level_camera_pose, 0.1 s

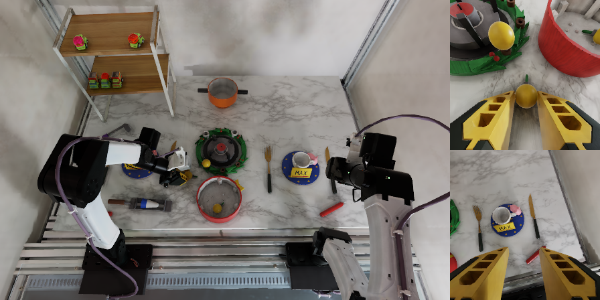R 345 655 317, 12 84 53, 98 0 -22, 41. L -129 831 378, 74 67 -1, 6 -8 -100, 29. Camera 850, 1 86 50, 100 -1 0
R586664329512584553598500478041 L468708344574567499506492400029

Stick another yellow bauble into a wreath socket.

R586664329512584553598500478042 L468702344574568499506492401022
